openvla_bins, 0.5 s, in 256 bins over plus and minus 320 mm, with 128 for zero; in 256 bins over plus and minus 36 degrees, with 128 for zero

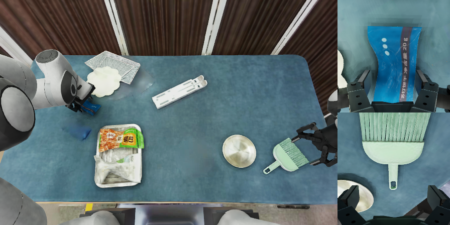R 484 141 726, -35 54 76, 51 79 -33, 85. L -386 -39 931, -1 43 90, -47 80 -38, 55. Camera 852, -1 -40 -92

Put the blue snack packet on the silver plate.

128 128 128 128 128 128 255 138 119 99 128 128 128 164
